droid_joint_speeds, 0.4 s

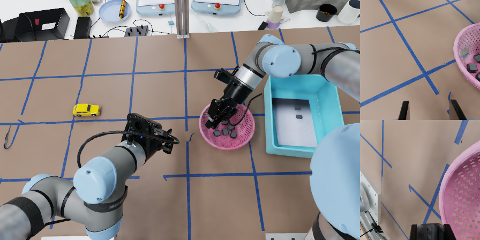R joints 90 -63 94 -80 -56 -40, 459 -90 130, -54 57 -61, 18 -64 -75, 29. L joints -107 -90 -144 7 82 7, 422 69 187, 63 -34 -70, -46 -89 2, 42. Camera 167 -10 806, 42 4 -91, -2 -100 -5

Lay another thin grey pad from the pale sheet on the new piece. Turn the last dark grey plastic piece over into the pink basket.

[0.07, -0.26, 0.36, -0.70, -0.30, 0.67, 1.00, 0.05, 0.08, 0.39, -1.08, 0.11, 0.07, 0.52]
